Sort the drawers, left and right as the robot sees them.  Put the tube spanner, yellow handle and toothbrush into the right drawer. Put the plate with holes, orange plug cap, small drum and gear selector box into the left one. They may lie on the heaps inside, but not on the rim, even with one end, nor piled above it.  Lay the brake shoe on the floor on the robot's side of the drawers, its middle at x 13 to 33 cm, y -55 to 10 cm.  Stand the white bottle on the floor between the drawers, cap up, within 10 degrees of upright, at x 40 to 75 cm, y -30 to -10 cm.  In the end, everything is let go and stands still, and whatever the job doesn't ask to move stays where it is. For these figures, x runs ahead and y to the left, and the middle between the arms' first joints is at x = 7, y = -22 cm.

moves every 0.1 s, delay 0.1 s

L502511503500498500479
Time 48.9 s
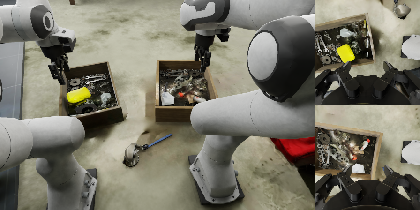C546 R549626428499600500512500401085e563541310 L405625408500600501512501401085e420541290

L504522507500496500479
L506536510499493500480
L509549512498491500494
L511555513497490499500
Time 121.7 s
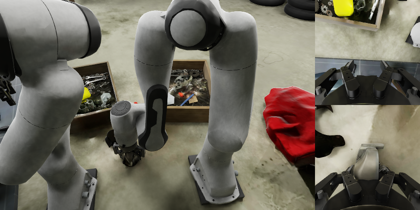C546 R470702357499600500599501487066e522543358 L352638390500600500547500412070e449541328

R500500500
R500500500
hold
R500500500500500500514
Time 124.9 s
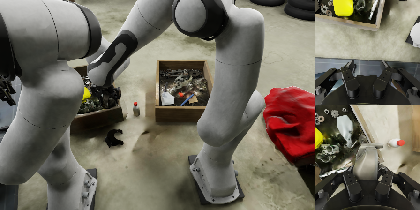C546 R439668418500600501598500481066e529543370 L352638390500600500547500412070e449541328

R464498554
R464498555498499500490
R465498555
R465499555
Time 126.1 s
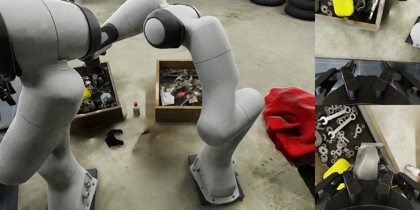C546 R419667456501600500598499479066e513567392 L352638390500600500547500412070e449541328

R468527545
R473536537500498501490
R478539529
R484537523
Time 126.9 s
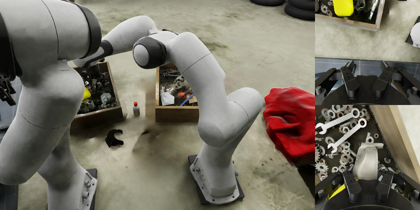C546 R412686467501600498598498478066e504589399 L352638390500600500547500412070e449541328

R492508512502498501490
R492509512502498501490
R493508511502498501490
R493508511502498502490
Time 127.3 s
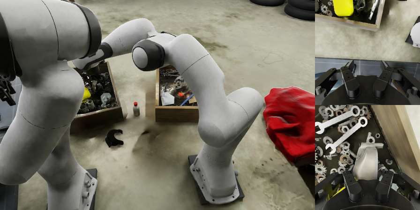C546 R412689467502600498598498478066e503591399 L352638390500600500547500412070e449541328

R493508511502498502490
R493508511502498502490
R494508511502498501490
R494505511502498501490
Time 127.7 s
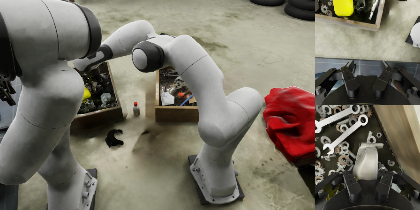C546 R412691467501600498598498478066e503592400 L352638390500600500547500412070e449541328

R493503511502498501490
R493500511502498502490
R493499512502498502490
R493499511502498502490
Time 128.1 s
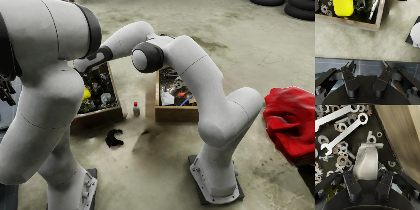C546 R411692467501600498598498478066e503593400 L352638390500600500547500412070e449541328

R494499511
R494499510
R495499508
R496499506
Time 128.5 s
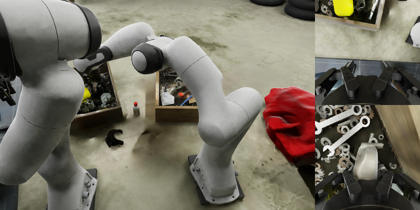C546 R411692469500600499598499480066e502594400 L352638390500600500547500412070e449541328

R497499503
R499499501
hold
R501499498
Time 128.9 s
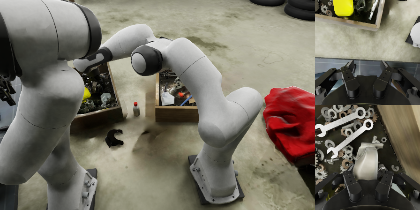C546 R410692470499600500598501480066e502596400 L352638390500600500547500412070e449541328

R502499498
R502499499
R502499499
R502499499
R502499499
R502499498
R502499498
R502499498
R502499498
R502499498
R502499498
R502499498
R502499498500501499514
R501499499500501499514
R501499499500501499514
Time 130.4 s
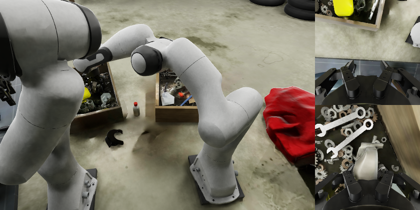C546 R410692470500600500598500480071e502596400 L352638390500600500547500412070e449541328

R501499499500501500509
R501501499
R501504498
R501506498
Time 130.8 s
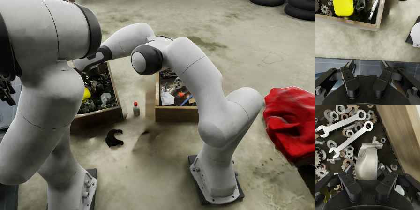C546 R410690470500600500598500480080e502595400 L352638390500600500547500412070e449541328

R501506499
R500504500
R499502501
R498501501
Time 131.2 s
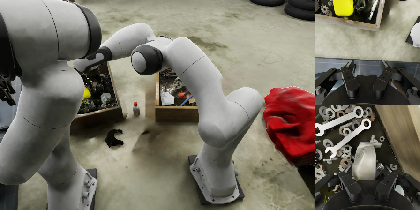C546 R411692469501600499598499479080e502595400 L352638390500600500547500412070e449541328

R497488501
R497477501500501500500
R497462499500508499500
R498450496499515498500
R496446490498521496500
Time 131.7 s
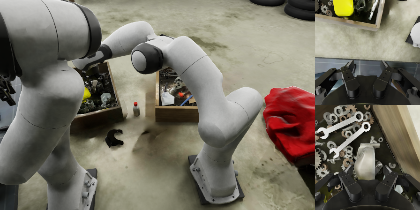C546 R410685470501600500596499473080e502592399 L352638390500600500547500412070e449541328

R494448485497524496500
R491457477497525496460
R488466471497525497460
R486477464496524497460
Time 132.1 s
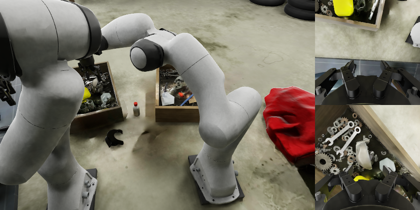C546 R409670465505600499586495449064e501587395 L352638390500600500547500412070e449541328

R485484459496524497472
R485490456496523497486
R486495454496522497500
R487498452496521497500
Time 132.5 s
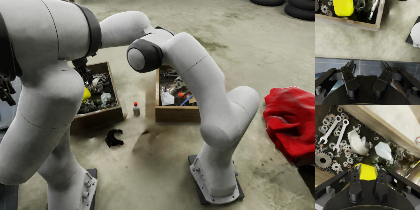C546 R404667453507600495571491430036e499585391 L352638390500600500547500412070e449541328

R489499451496520496500
R491499450496520496500
R491498450496520496500
R491498450496520496500
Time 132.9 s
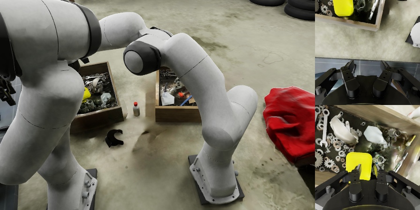C546 R399668439509599492554488416036e496583386 L352638390500600500547500412070e449541328

R491497451496520496500
R491498451496521496500
R491498453496521496500
R495498465497516497500
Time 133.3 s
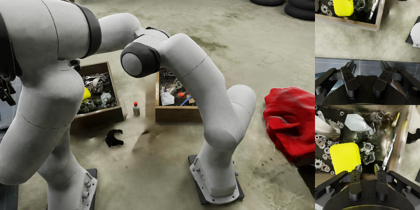C546 R395668425511599488533485407036e494582382 L352638390500600500547500412070e449541328

R497498470497515497500
R498498473496515498500
R498498478496513498500
R499501480497509499500
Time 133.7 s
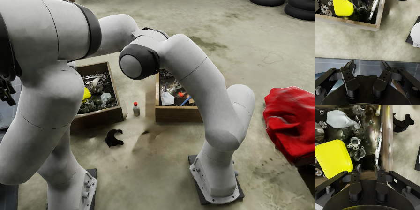C546 R393668418511598485518483403036e493581379 L352638390500600500547500412070e449541328

R499503482497505499500
R499505483497503500500
R499505485498502501500
R498505487
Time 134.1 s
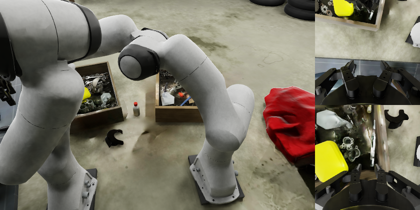C546 R393670414512598484513482402036e493580379 L352638390500600500547500412070e449541328

R498504487
R498503487498501501500
R498502487
R498501489
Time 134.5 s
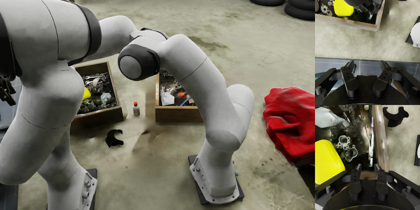C546 R393672412512598484512483402036e493580378 L352638390500600500547500412070e449541328

R498499491
R498498493
R498497494
R498497494
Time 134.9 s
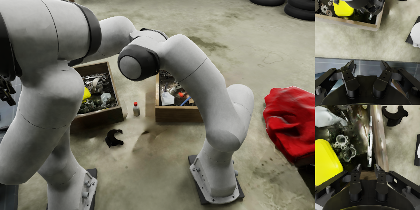C546 R392673411512598484512482402036e493580378 L352638390500600500547500412070e449541328

R499497495
R500498497
hold
hold
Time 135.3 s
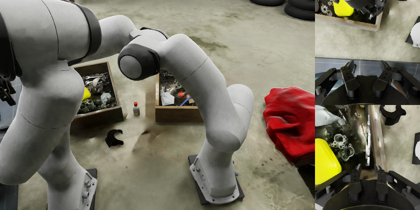C546 R392672410511598482511481402036e493579377 L352638390500600500547500412070e449541328

hold
hold
hold
hold
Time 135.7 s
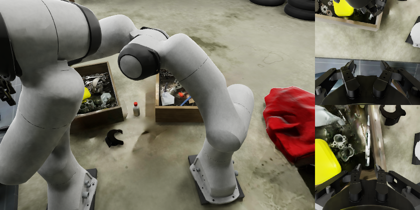C546 R392672410511598482512481402036e493579377 L352638390500600500547500412070e449541328

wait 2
R499503500
R499506500500501500500
R499509499
R500512499500502499500
